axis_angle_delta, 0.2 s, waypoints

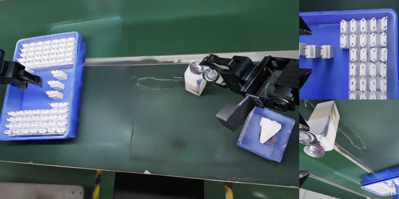R 395 -255 203, 47 63 -62, 38 50 78, 66. L 379 352 172, 0 0 -100, -6 100 0, 57. Camera 160 -194 715, 28 20 -94, 5 -98 -19

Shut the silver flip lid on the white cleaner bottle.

right position: 0.6 0.6 1.9; rotation: 0.63 -0.77 -0.12 0.7; gripper: 6.6
left position: 0.0 0.0 0.0; gripper: 5.8
